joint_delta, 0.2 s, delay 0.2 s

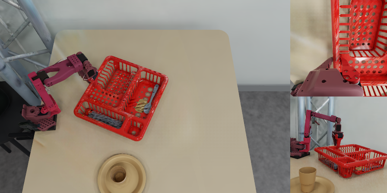R joints -37 4 6 78 -59, 173 109 65, 0 -2 -100, 89 -46 0, 15. Camera 352 -380 912, 2 44 -90, 100 -6 -1

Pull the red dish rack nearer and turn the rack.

R471492505493424485
